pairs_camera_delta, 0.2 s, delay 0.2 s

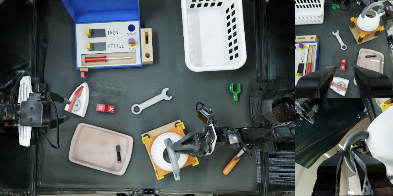R 77 143 650, -99 13 -3, 4 54 84, 14. L -206 31 576, 65 3 76, 0 100 -4, 28. Camera 857, -1 -4 -100

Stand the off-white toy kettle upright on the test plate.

R: position x=+1 y=+0 z=+4 rotation rx=+0.2 ry=+0.7 rz=+0.0 grip=+21 | L: position x=+0 y=+0 z=+0 rotation rx=+0.0 ry=-0.1 rz=+0.1
